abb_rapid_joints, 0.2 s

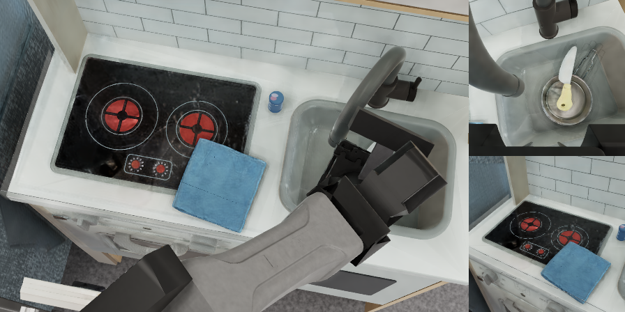R joints -44 107 69 -25 -21 -22, 320 -241 111, 55 -3 -83, -24 -96 -13, 29. Camera 92 -148 905, 32 6 -95, 18 -98 0
MoveAbsJ [-43.6,107.1,68.7,-24.7,-21.3,-22.3], vmax, fine, tool0;
g_MoveTo 29.2;

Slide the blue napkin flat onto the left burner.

MoveAbsJ [-37.7,97.7,61.7,-25.3,-19.4,-21.8], vmax, fine, tool0;
g_MoveTo 28.9;
